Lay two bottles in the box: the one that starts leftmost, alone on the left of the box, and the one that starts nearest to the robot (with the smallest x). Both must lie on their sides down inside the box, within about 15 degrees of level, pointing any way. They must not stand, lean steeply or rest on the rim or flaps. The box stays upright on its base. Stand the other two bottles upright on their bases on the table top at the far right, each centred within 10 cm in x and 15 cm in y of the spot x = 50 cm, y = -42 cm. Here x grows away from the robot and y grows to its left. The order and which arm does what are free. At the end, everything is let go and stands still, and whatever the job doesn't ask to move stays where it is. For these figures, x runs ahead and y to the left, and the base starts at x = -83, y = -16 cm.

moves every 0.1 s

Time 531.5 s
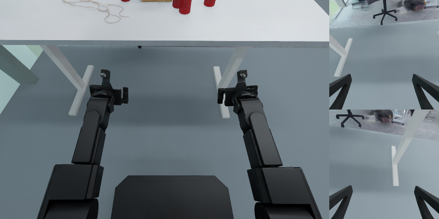C560 R573629349510554584599486498099e578606231 L443628352496553585599512497098e433606234

R500493500e500493500 L500493500e500493500 B500500502
R500485501e499486501 L498485501e499486501
R500479501e499480501 L498478501e499479501
R500474501e499474501 L498473501e499474500
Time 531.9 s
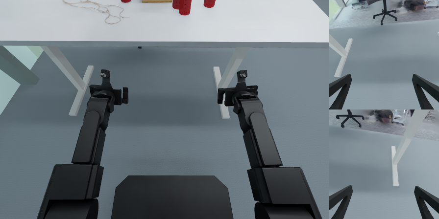C560 R573628349510554584599486498099e578606231 L443628352496553585599512497098e433605234

R500470501e499470501 L498469500e499469500
R499465501e499466501 L498465500e499465500
R500461501e499462501 L499461501e500462501
R500457503e499458501 L499457502e500458501
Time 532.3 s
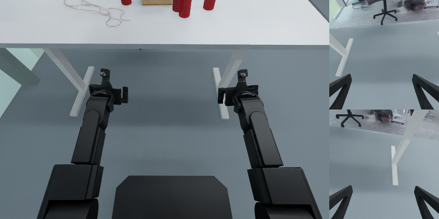C561 R568629346510555583599486498099e573607229 L438628350496554584599512498098e428607232

R500457503e499454500 L499457502e500454500
R499457502e498450500 L498457502e500450500
R498457502e497447500 L498457502e501446500
R497456503e495443499 L498456503e503443500
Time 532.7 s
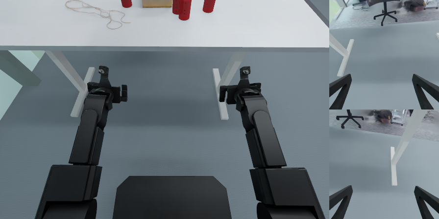C561 R574626344511555583599486497099e580608228 L444626348496554584599512497098e433608231

R498457503e494439499 L499455503e504439500
R498455504e493436499 L499455503e505435499
R498462504e493439499 L498461504e505438499
R498468505e492442499 L498469503e507442498
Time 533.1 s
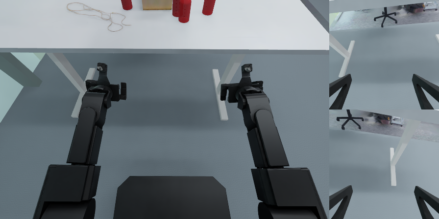C560 R573623349510555583599486498099e581607233 L443622351495553584599512498098e432607235

R498467503e491438498 L498468502e507438498
R498471502e491441498 L498471502e507441498
R498466503e491437498 L498467502e507437498
R498470503e491440498 L498470502e507440498
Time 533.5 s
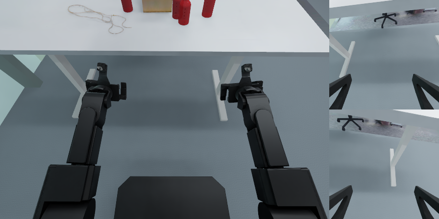C560 R574618348509555583599486499099e584602232 L444617349494554584599512500098e435602232

R498465503e491436498 L498466503e507436498
R498469503e491439498 L498469502e507439498
R498471504e491442498 L498471503e507442498
R499468503e491438498 L499468502e507438498
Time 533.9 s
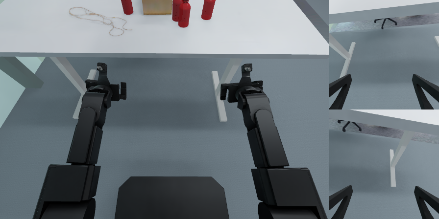C561 R571622348509555583599486499099e580606232 L441621350495553585599512499098e431606233

R499471503e491441498 L498471502e507441498
R499466503e491437498 L499467502e507437498
R499470503e491440498 L498470502e507440498
R499466503e491436498 L498466502e507436498
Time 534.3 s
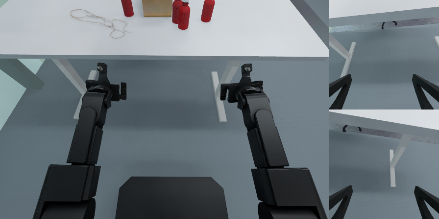C561 R572624348509555583599486499099e581608232 L442623350494554584599512499098e432608234

R499469503e491439498 L498469502e507439498
R498471504e491442498 L498471503e508442498
R499468503e491438498 L498468502e508438498
R499471503e491441498 L497471502e508441498
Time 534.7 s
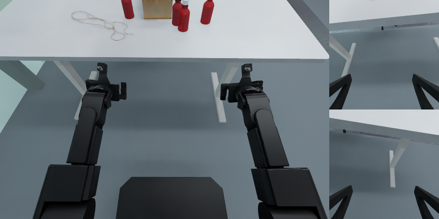C560 R571621349510555583599486497099e578606233 L441620352496553585599512498098e429605236

R498467503e491437498 L498467502e508437498
R499471502e491440498 L498470502e508440498
R498466503e491436498 L498466502e508436498
R499470503e491439498 L497469502e508439498
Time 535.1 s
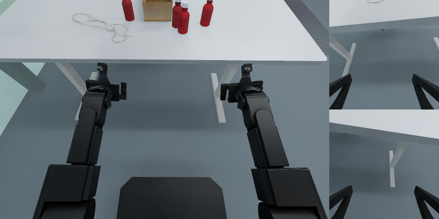C561 R573622345509555583599486499099e582606229 L443621347494554584599512499098e433606230

R498472504e491442498 L498472503e508442498
R499468503e491438498 L497468502e508438498
R499471502e491441498 L498471502e508441498
R499467503e491437498 L498467502e508437498
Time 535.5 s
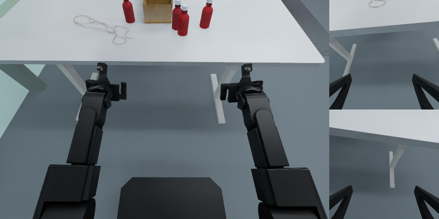C560 R571622350510555583599486498099e579607233 L441621353495553584599512498098e430607236

R499471503e491440498 L497470502e508440498
R499466503e491437498 L498466502e508436498
R499470503e491439498 L497469502e508439498
R499472504e491443498 L498472503e508442498
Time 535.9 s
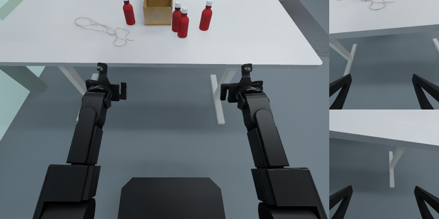C560 R572618347509555583599486499099e581603230 L442617349495553584599512499098e432603232

R499468503e491438498 L497469502e508438498
R499471502e491441498 L498471502e508441498
R499467503e491437498 L498468502e508437498
R499471503e491440498 L497471502e508440498
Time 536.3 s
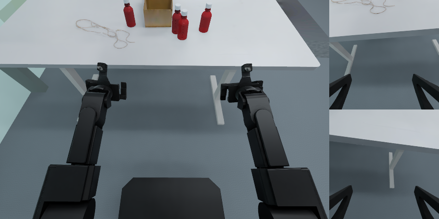C560 R574620349510555583599486498099e582604232 L444619351495553585599512498098e433604235

R498471503e491441498 L498471502e508441498
R499474503e491444498 L497474502e508444498
R498477503e491447498 L497477502e508447498
R499479502e491450498 L498481501e507450498
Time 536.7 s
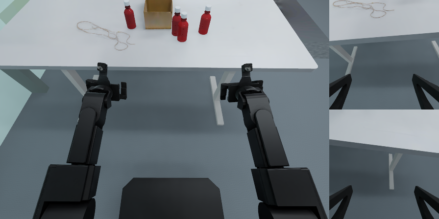C560 R572619352510553584599486498099e580604235 L442619354496552585599512498098e431604237

R500483501e491453498 L497483500e507453498
R500484501e492456498 L498483500e507456498
R499485501e492459499 L498483500e507459498
R499484500e493462499 L498484500e507462498
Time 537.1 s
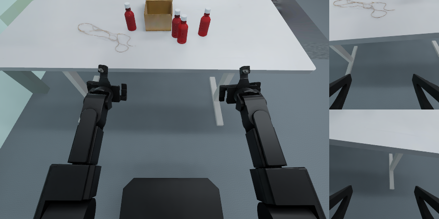C560 R567626349510554584599486497099e574608232 L438625353496552585599512497098e426607236

R500483500e494464498 L499484500e506464498
R501483500e495467499 L499484500e504467499
R502483500e496470499 L500483500e504470499
R501483500e497472499 L500483500e503472499
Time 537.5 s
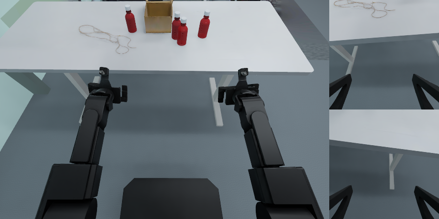C560 R571628349509554584599486499099e579607232 L441627351495553585599512499098e432607234

R501483500e498475499 L500483500e502475499
R500484500e498478499 L500484500e501478499
R500484500e499481500 L500483500e501481500
R500485500e499484500 L500485500e501484500
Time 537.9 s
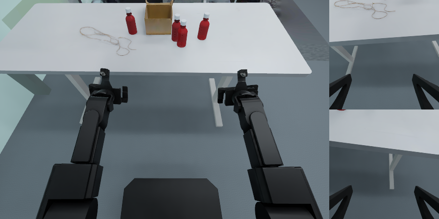C560 R573628352509554584599486499099e581606235 L444627354495553585599512499098e435606237

R500488500e499487500 L500488501e501487500
R500491500e499490500 L500491501e501490500
R500494500 L500494500
R500496501 L500497500
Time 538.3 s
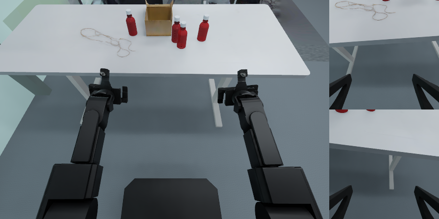C561 R575633345510554584599486498099e581611228 L445632349496553585599512498098e435610231

R500498501 L500498501
R500498501 L500498501
R500497501 L500498501
R500497501 L500498501
R500498501
hold
R496499493502499501500 L503498496503501499500
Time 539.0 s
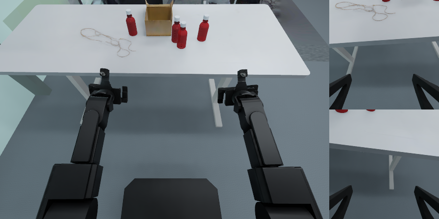C561 R575633345510553584599486498099e581611226 L445631349496552585599512497098e435611230

R493498487504499501500 L505498492505502499500
R484499469507497503500 L511499481508503497500
R477496459511496504500 L515498474512505495500
R472495449512495505500 L519498467514506493500
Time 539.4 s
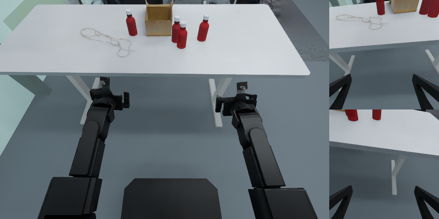C561 R571632336506544589599488500099e579611216 L449630344502540592599509494098e435611223

R467494447513494506500 L519497465515506494500
R467492446514494506500 L520495465516507494500
R463494445513493506500 L521495466516507493500
R464494446512493506500 L519497469514506494500
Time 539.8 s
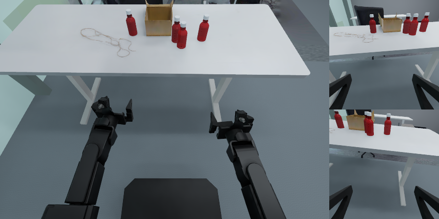C561 R558630312496522597600494505099e575608191 L456627329514512598599504486098e435610207

R465494446513493505500 L519498471512507494500
R467494450512494505500 L516500479508505495500
R469497453509494505500 L510503485504503497500
R476497467507496504500 L506502492
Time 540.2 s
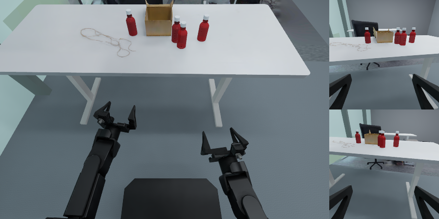C561 R547628293488504599599499512099e573602175 L460625322520498598598501480098e435609201

R483498478504497502500 L504505496
R489498490502498502500 L503505497
R493500496 L503505497
R495501497 L503504498
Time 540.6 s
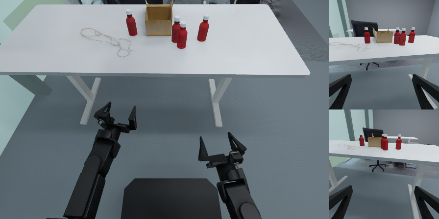C561 R545627290486501599599499514099e572600172 L460625322520498598598501480098e435609201

R495501497 L503505497
R495500497 L501503498
R496500498 L500502498
R497500499
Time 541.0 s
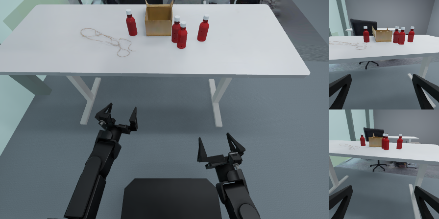C561 R544628289486501599599500514099e572600172 L461626321520499598598500480098e435609200

hold
hold
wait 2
B505501500
B510501500
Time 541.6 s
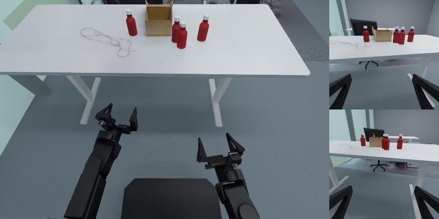C561 R544627289485501599599500515099e572600172 L461627321520499598598500480098e435609200

B515502501
B519502500
B520502500
B520503500
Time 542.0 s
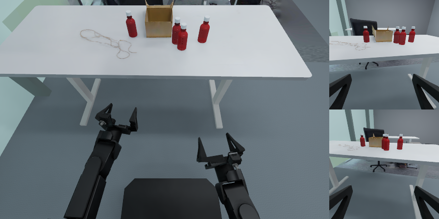C560 R539623293485501599599500515099e569596176 L457622323519499598598500481098e432605202

B520503500
B519503500
B519503500
B520503500
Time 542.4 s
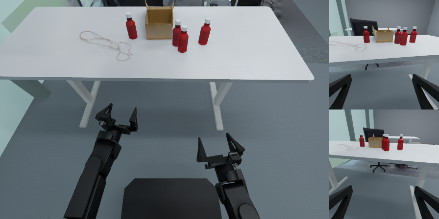C560 R538623295484501599599500516099e568596178 L456622325519499598598500481098e431604204

B520503500
B520503500
B520503500
B520502500
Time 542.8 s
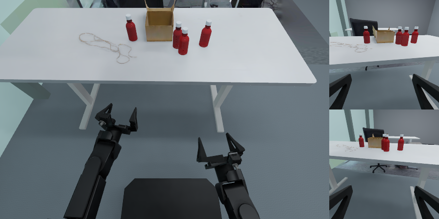C560 R539623292486501599599500514099e567596175 L457622324520499598598500480098e431605203

B519502500
B519502500
B519503500
B520503500
